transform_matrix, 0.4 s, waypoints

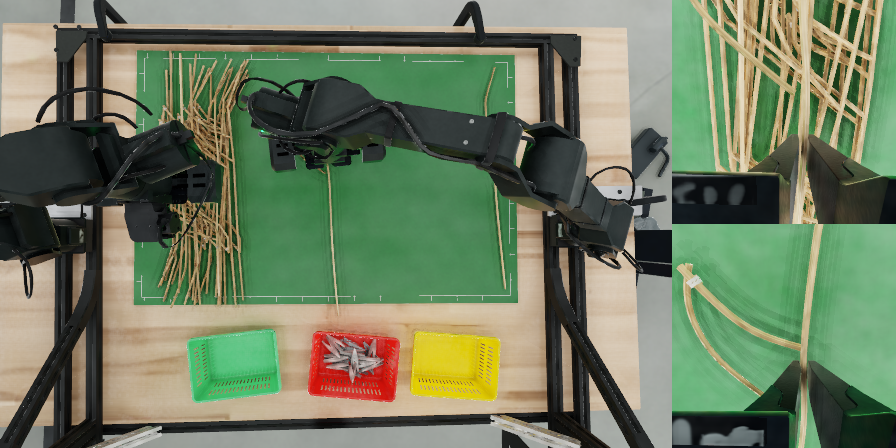R 138 -1 40, 0 3 -100, 11 -99 -3, 4. L 78 243 92, 2 -10 -100, -2 100 -10, 4. Camera 0 0 703, 2 -3 -100, -1 -100 3
right matrix: 0.994 0.106 -0.003 0.138 0.106 -0.994 0.025 -0.001 0.000 -0.026 -1.000 0.040; gripper: 0.004
left matrix: -1.000 -0.019 0.017 0.078 -0.020 0.995 -0.095 0.243 -0.015 -0.095 -0.995 0.092; gripper: 0.004

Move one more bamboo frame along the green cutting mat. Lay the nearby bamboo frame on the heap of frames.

right matrix: 0.994 0.107 0.001 0.138 0.107 -0.994 0.028 -0.001 0.004 -0.028 -1.000 0.038; gripper: 0.000
left matrix: -1.000 -0.017 0.020 0.079 -0.019 0.995 -0.093 0.243 -0.019 -0.093 -0.995 0.088; gripper: 0.000
